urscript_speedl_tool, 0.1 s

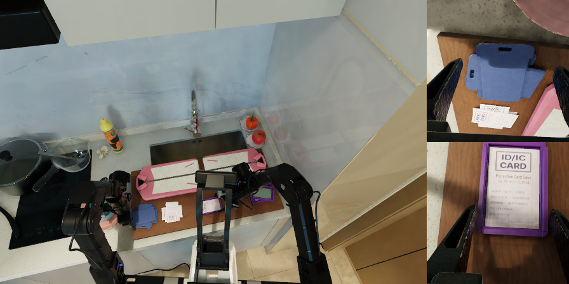R 36 1038 405, -73 66 -15, -21 -1 98, 66. L -327 1001 339, 0 100 -1, -27 1 96, 82. Camera 1071, 1 82 57, 100 -1 0

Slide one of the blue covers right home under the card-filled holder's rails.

speedl(in_tool([0.000, 0.000, 0.000, 0.00, 0.00, 0.00]), a=5) # right
rq_move(111) # right
speedl(in_tool([-0.001, 0.000, 0.103, 0.07, 0.03, -0.01]), a=5) # left
rq_move(30) # left
